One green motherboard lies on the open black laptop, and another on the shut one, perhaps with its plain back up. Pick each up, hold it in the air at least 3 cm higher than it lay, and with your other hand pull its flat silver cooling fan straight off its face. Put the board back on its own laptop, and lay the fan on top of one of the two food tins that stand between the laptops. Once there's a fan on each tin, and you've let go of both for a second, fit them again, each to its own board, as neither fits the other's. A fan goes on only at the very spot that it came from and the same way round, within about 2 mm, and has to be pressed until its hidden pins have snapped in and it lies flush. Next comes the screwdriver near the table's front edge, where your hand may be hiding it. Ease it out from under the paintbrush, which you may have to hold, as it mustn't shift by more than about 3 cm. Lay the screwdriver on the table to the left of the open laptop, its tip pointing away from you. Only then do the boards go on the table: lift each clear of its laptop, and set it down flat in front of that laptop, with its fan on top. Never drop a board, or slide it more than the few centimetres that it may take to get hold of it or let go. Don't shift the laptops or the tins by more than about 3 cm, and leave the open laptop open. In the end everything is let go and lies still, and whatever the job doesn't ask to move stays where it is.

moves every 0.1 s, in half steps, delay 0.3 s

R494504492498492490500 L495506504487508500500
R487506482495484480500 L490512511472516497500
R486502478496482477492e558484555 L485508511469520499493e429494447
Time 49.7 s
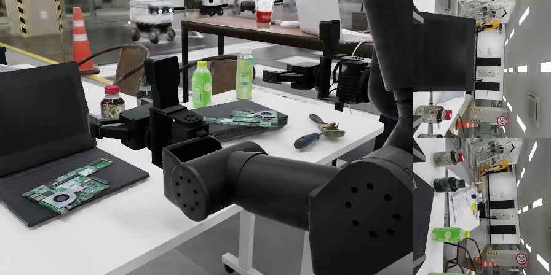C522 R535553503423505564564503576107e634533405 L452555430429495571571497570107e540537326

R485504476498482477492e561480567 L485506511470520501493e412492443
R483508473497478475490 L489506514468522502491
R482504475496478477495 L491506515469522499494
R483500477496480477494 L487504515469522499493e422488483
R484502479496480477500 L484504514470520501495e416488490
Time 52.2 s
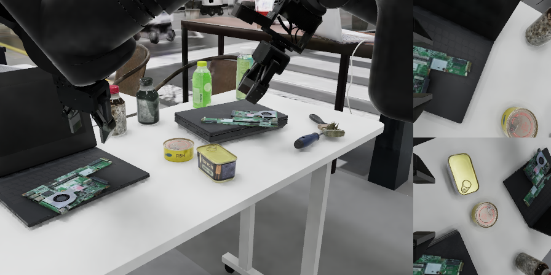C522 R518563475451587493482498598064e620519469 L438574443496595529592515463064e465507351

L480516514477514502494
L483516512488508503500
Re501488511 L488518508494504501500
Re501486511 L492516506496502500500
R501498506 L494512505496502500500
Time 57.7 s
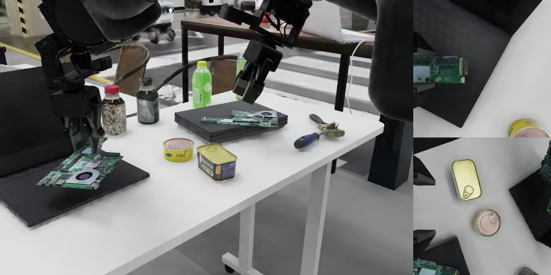C522 R517563473459590489475500597061e614513476 L436582444510599506597492476036e469501376

R501500506 L515490489505462487490
L515492489505462487490
R500502496 L516492493507462486490
L517492494506464484490
L517492494506464484490
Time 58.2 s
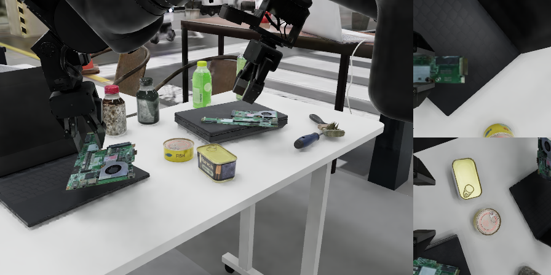C522 R517563474459591490475500597061e614511477 L438579441517597515597481513036e469504372

Re500484513 L517492494507462486490
Re500482513 L510490489506458489490e461476449
R502498508 L509484485500452491490e473490451
L509478487498446492490e491512456
L514478487493442494490e513536466
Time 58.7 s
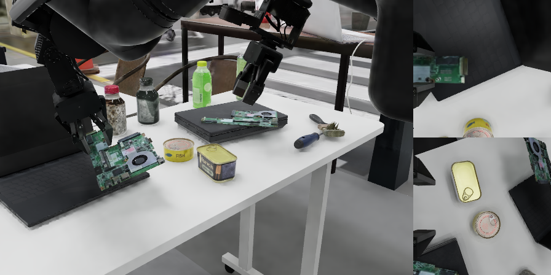C522 R517563473459590489475501597061e614510478 L443579440522595524589470535036e469506369

L515480484489440494490e531556472
L518480481485436496490e547570474
Re500482513 L519484478482434495490e556578468
R474500486e471490509 L520488471480432494490e559578460
R449500479502502499500 L524492467476432491490e559574455
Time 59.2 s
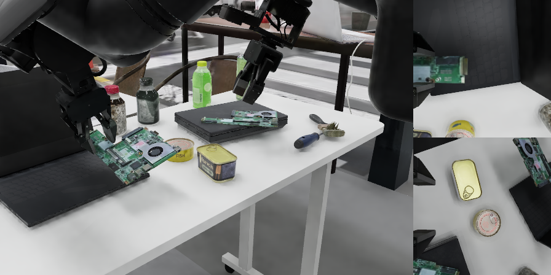C522 R517563473459590489475500597061e613509478 L444577439515595528576471558036e469509363

R433498458 L532500463476438491490e554564455
R434500457496502500500 L536506473479448492490e529538447
R433498460 L530504488488460497490
R432498463e431496490 L519502489486466502490
R432498463e432490491 L522502490487466500490e468478460
